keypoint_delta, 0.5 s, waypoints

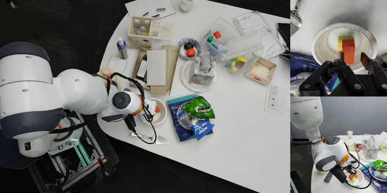R 28 994 217, 34 94 11, -49 7 87, 41. Camera 1076, 0 96 28, 100 0 0

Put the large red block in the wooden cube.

R516526503501499494499500502
